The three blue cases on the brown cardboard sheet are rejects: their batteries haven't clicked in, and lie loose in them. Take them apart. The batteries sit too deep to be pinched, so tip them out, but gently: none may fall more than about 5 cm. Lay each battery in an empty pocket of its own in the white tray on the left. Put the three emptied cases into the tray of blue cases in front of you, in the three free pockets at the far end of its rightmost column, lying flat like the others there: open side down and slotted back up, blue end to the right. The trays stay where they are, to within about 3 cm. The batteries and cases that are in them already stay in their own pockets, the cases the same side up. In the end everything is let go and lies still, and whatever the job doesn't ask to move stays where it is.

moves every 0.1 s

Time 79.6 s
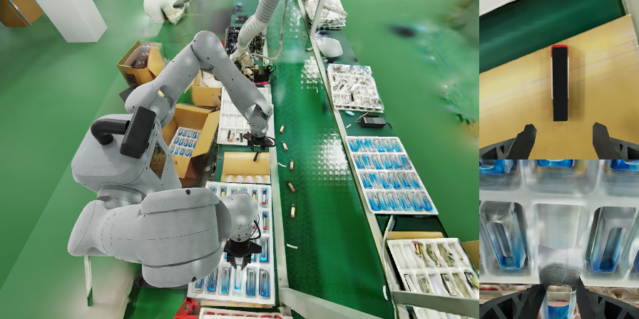C559 R495697251497582443600500495023e477571262 L518711388500600500593500463039e466598423

hold
R499504498 L501507501
R499509496500501500490 L501513503
R497518493500503500490e508509511 L500524506
R499524490500505500490e511513516 L501532508
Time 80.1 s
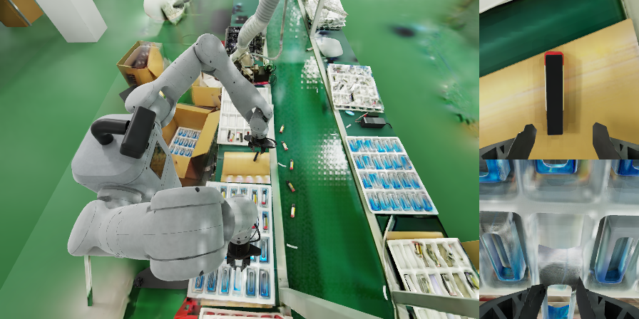C559 R495702250496582443600500493023e479574264 L520717389501600499593499463040e467601422

R500524489499503500490 L500533507
R500523492500502500490 L498531505
R498518496e508511516 L498522502e511506491
R499513497e505507523 L498515501e509502492
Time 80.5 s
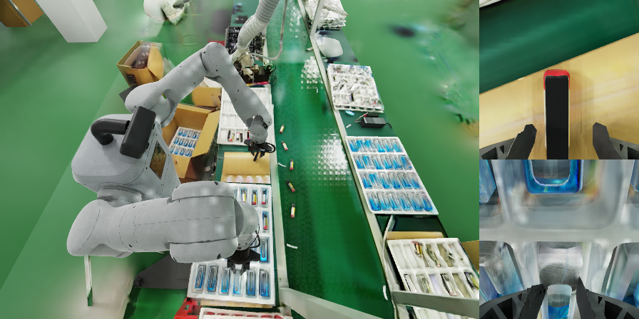C559 R495710247495582444600500490023e483579268 L520727390500600499593500463040e471605420

R502506497 L499507501501500500468
R500504498 L499504501501500500468
R500502500500501500514e500501511 L498502501500500501481
R500501500500501500508e500500511 L498502500500500501494
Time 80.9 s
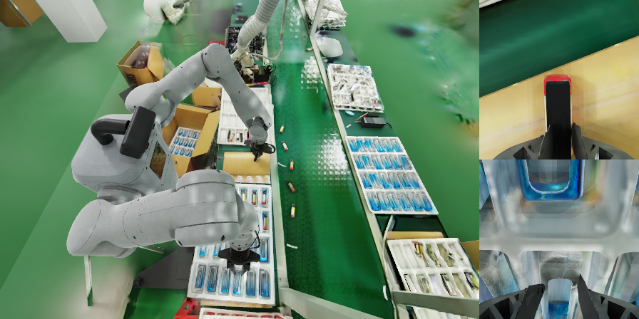C559 R494711247494582443600500490029e484580273 L520728390500600500593500463015e473605419

L498502500500500500494
L498502500500500500494
hold
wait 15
R500496501 L499495501
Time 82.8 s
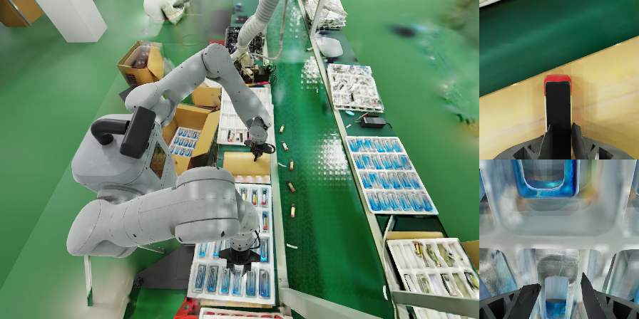C559 R495711247494582443599500490031e483579274 L520728390500600500593500463015e472605419

R500492502 L499489501
R500482506 L502479506500498500490
R499473511e482476518 L507471512500496499490
R501466516e476471523 L513473527500491499490
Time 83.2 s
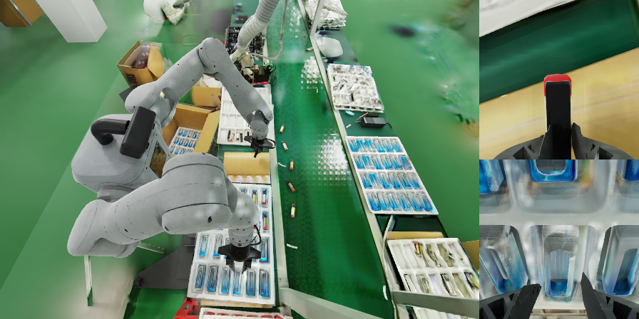C559 R494703250494582443599500489031e479573277 L520720394499600500594501467015e469602421

R501463518 L517477538500487499490
R501473516 L521483549501484499490
R501482511 L523487553500483499490
R500492505 L521495550500484499490
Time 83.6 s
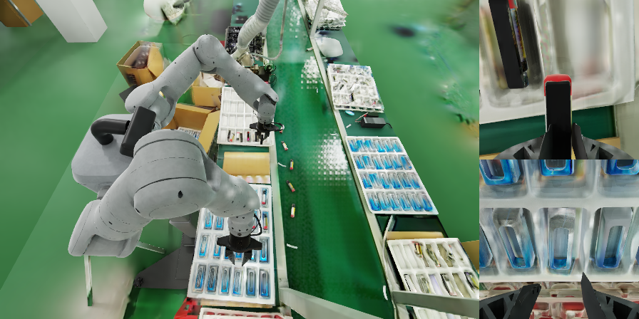C559 R495693255494582443599500489031e472565281 L528714413500600500599500488015e466602424

R501497502e496498508 L516502545500486500490
R499500500e498500508 L510513530500492500490
L508520520501495500490
L503523508
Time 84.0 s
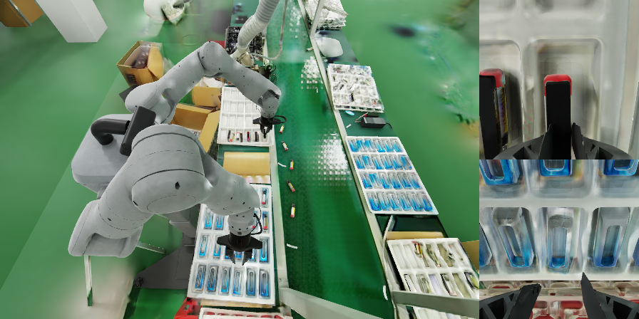C559 R495693255494582443599500490031e471565283 L532719424500600500600500499015e468607423

L502521504
L500516500
L500512499
L501506499500500500514
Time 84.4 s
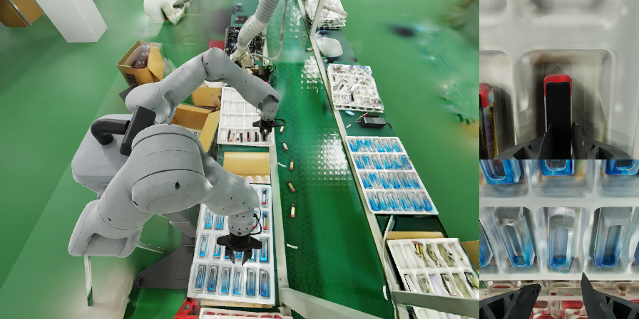C559 R495693255494582443599500490031e471565283 L532725425499600500600501500016e470610422

L502502499500500500509
L501501499500500499506
hold
hold
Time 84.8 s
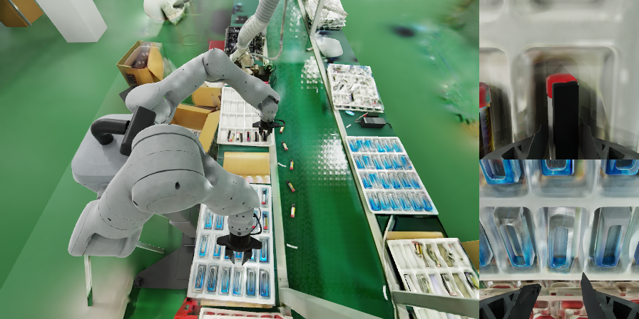C559 R495693255494582443599500490031e471565283 L532726424500600500600500500024e471611421

L502498501
L502498501
hold
hold
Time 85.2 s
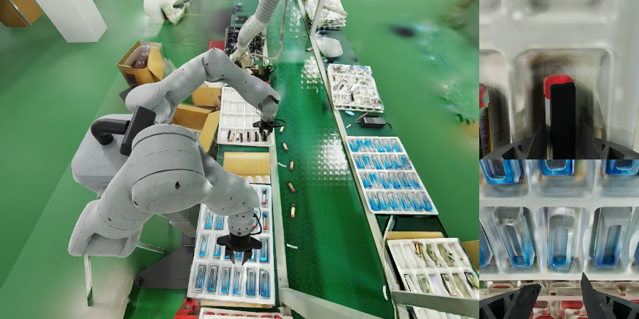C559 R495693255494582443599500490031e471565283 L533726425500600500600500500024e470610422

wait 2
L500495500
L500490500
L497478499
L493469498
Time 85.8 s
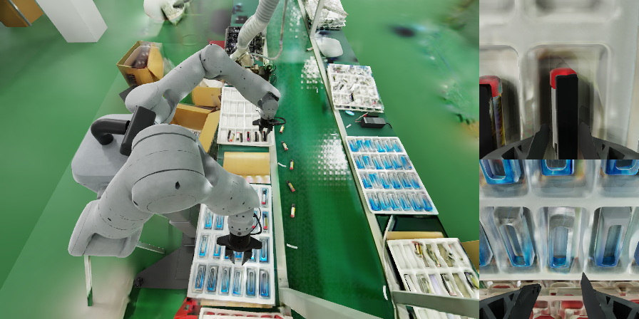C559 R495693255494582443599500490031e471565283 L531720424500600500600500500024e467607424

L486458496499500500516
L480453493499500500516
L479457493499500499509
L480463492
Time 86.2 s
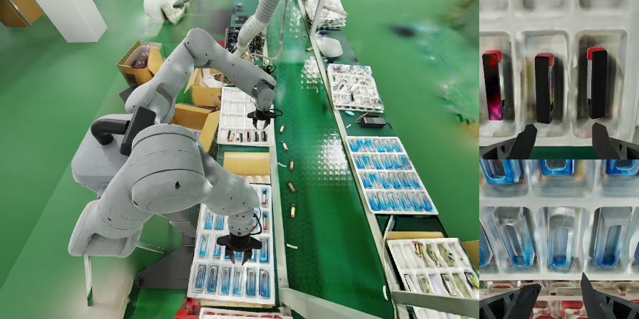C559 R495693255494582443599500490031e471565283 L523704422499600500600501499039e457599430

L486477495
L494488496
L497496499
hold
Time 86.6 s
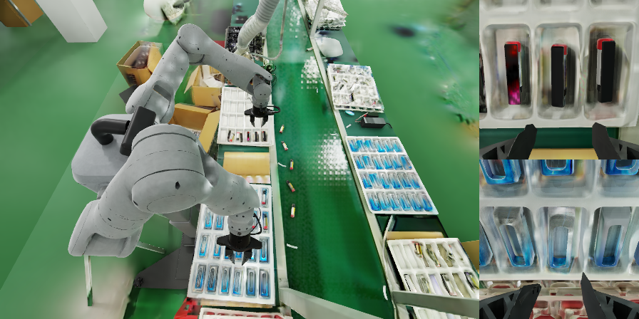C559 R495693255494582443599500490031e471565283 L520699421500600499600500499039e451597432

hold
hold
hold
hold
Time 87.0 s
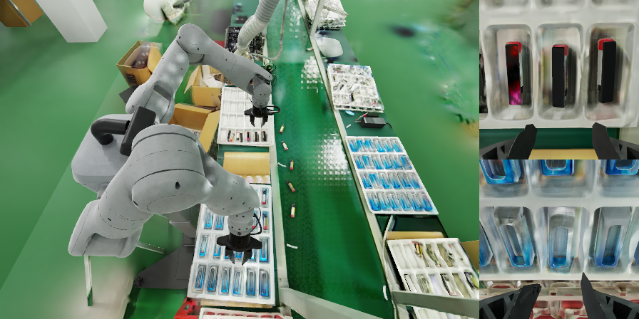C559 R495693255494582443599500490031e471565283 L520699421500600499600500499039e451597432

hold
hold
hold
hold
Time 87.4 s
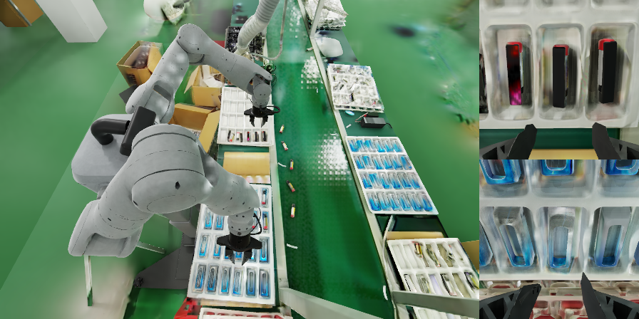C559 R495693255494582443599500490031e471565283 L520699421500600499600500499039e451597432

hold
hold
hold
hold
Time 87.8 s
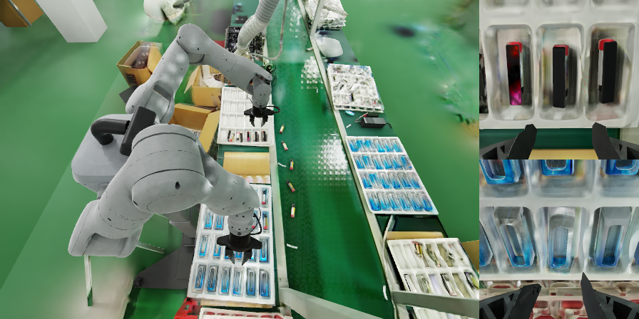C559 R495693255494582443599500490031e471565283 L520699421500600499600500499039e451597432

done
